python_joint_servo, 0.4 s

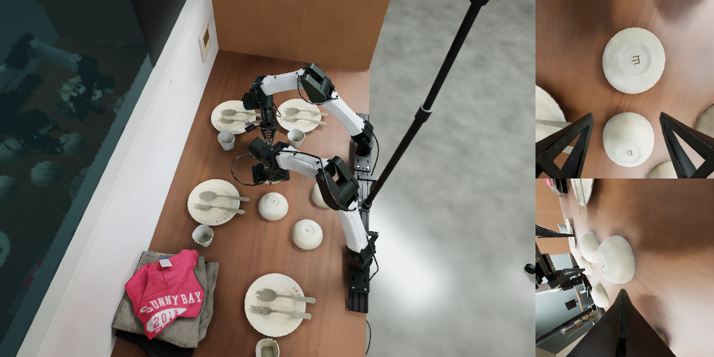R joints -11 140 111 -87 -44 -36, 394 -199 69, -19 74 -64, 18 -62 -77, 0. L joints -35 121 94 -51 7 39, 363 -22 79, 10 -24 -97, -96 -29 -3, 88. Camera 255 695 1252, 8 -52 -85, -99 -16 0
right.servo_j([-0.188, 2.438, 1.934, -1.523, -0.772, -0.636])
right.gripper.move(0.000)
left.servo_j([-0.603, 2.114, 1.646, -0.898, 0.129, 0.675])
left.gripper.move(0.088)

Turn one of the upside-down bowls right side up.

right.servo_j([-0.175, 2.478, 1.937, -1.507, -0.802, -0.624])
left.servo_j([-0.614, 2.121, 1.613, -0.881, 0.152, 0.699])
left.gripper.move(0.089)
